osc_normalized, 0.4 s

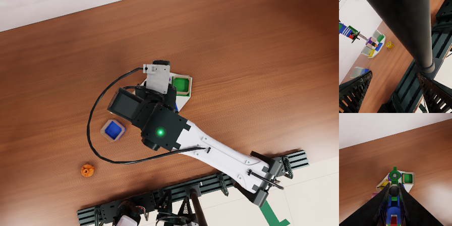R 381 22 246, 60 -19 -78, -31 -95 -2, 18. L 9 58 84, 78 -43 -45, -62 -51 -60, 94. Camera 263 22 888, 4 -1 -100, -26 -97 0

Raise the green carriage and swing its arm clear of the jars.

[0.009, 0.011, -0.059, -0.025, 0.026, 0.016, 0.67, 0.000, 0.000, 0.000, 0.000, 0.000, 0.000, -1.00]
